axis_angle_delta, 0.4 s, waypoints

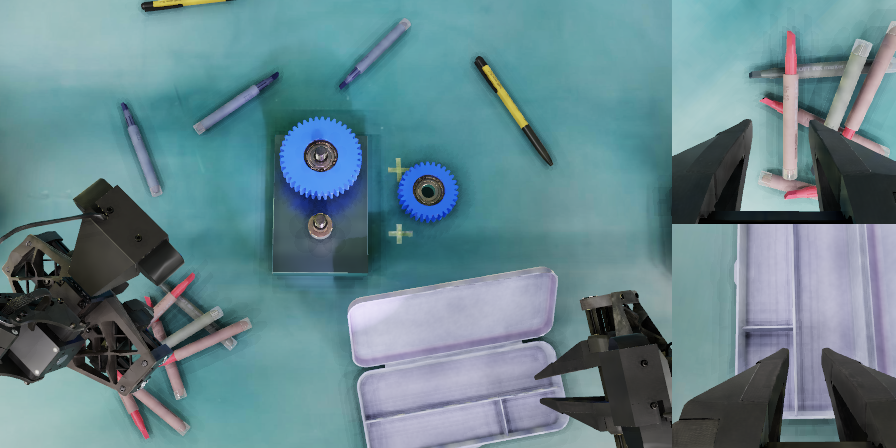R -164 -215 71, -11 66 -74, 99 16 0, 17. L -85 181 91, 23 -25 -94, -69 -72 2, 29. Camera -160 5 804, 21 -2 -98, 0 -100 2

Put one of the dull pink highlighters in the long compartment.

right position: -0.5 -0.2 -0.6; rotation: -0.12 0.17 0.98 0.9; gripper: 1.6
left position: 0.0 -0.1 -0.8; rotation: 0.21 -0.80 0.56 2.6; gripper: 2.8
